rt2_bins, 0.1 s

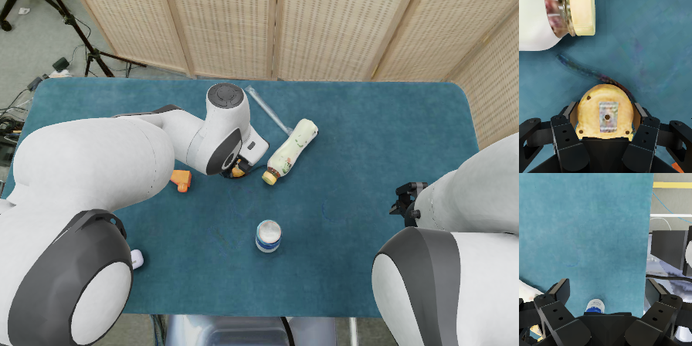R 329 -256 317, 1 -2 -100, -100 -1 -1, 85. L 583 54 27, -1 0 -100, -80 60 1, 60. Camera 228 -19 855, 37 1 -93, 3 -100 0

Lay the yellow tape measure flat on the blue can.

0 128 128 128 128 128 128 0 124 133 130 128 128 128 194
